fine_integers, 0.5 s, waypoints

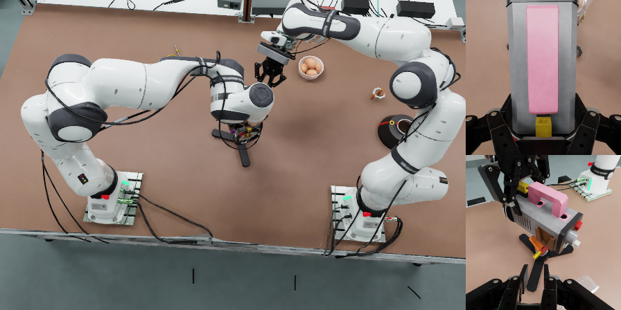R 381 -74 245, -62 34 -71, 48 88 1, 26. L 226 -15 234, 23 9 -97, 37 -93 0, 75. Camera -302 10 1276, 36 1 -93, 6 -100 1
38116,-7438,24479,-5778,-23010,-2544,2597,22611,-1524,23411,-30195,-5774,-3825,7525

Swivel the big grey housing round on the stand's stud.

38104,-7418,24483,-5768,-23010,-2556,2603,22621,-3822,21803,-27854,-11605,-3291,3482
